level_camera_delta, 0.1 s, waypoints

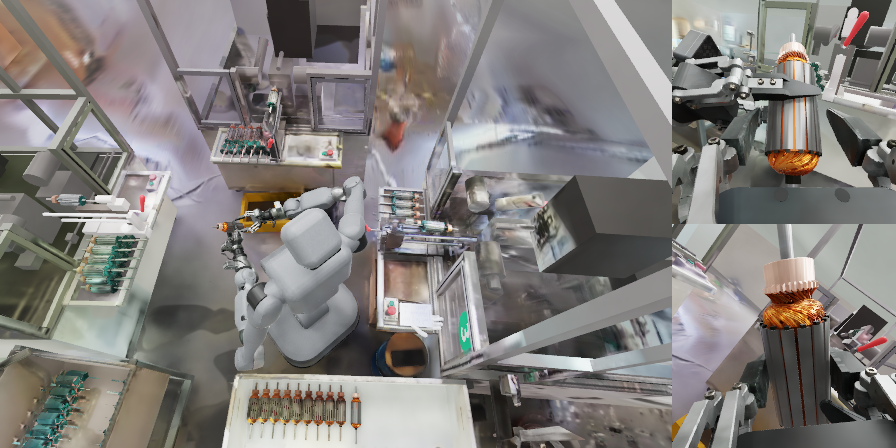R -536 1441 834, -35 -10 93, 65 -74 16, 53. L -505 1442 832, -93 -1 -37, -36 -12 92, 65. Camera 1852, 0 86 50, 100 0 0

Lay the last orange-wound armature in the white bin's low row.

R500500500501499501459 L529505512499502498501
